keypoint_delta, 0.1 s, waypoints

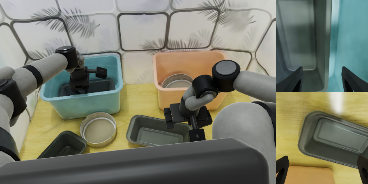R 133 612 370, 0 100 0, -100 0 -10, 89. L -248 663 578, 0 100 -5, 14 -5 -99, 49. Camera 790, -3 76 65, 100 3 0

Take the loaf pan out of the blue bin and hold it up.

L500540489501504508499497517
